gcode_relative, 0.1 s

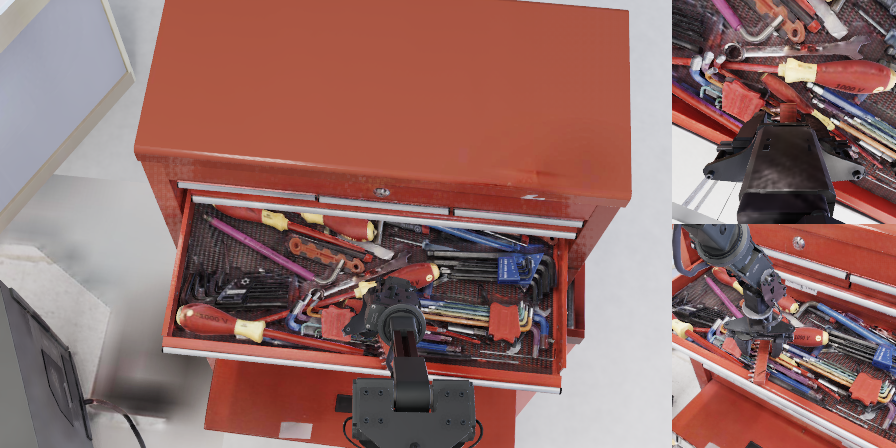R 254 27 140, 16 12 -98, 41 -91 -4, 34. Camera -112 57 1305, 39 2 -92, 6 -100 0

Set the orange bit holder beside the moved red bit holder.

G91 G1 X-1.5 Y-0.1 Z11.8 A0.5 B0.5 C-0.4 S33.8
